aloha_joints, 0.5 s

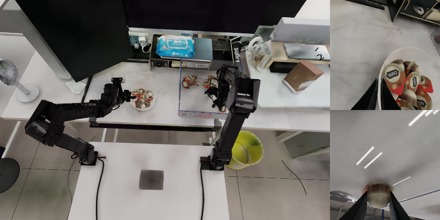R joints -5 114 77 -66 14 -47, 300 -373 20, -27 -23 -94, 69 -72 -2, 30. L joints -24 83 29 19 1 -21, 346 148 57, 73 -35 -59, -19 -93 32, 5. Camera -177 -49 890, 46 0 -89, 4 -100 2
[-0.422, 1.452, 0.513, 0.330, 0.010, -0.375, 0.05, -0.086, 1.991, 1.345, -1.153, 0.248, -0.816, 0.35]

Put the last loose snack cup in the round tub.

[-0.422, 1.452, 0.513, 0.330, 0.010, -0.375, 0.00, -0.023, 1.928, 1.568, -1.399, 0.134, -0.690, 0.13]
